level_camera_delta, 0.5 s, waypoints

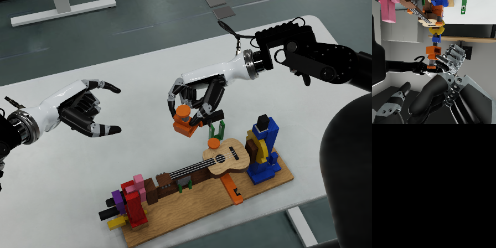R -6 606 441, -54 10 -84, -82 16 55, 31, tips -46 121 179, -51 175 197, -52 124 145, -72 130 134, -91 136 124. L -125 571 436, 99 13 7, -8 7 99, 82, tips 50 92 184, 50 204 191, 55 125 144, 76 130 135, 96 133 126. Camera 858, 0 82 58, 100 0 0

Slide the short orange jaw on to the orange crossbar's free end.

R500500500500500500469t500500500i500501500r500500500 L526491496458467458505t500500500i500500500
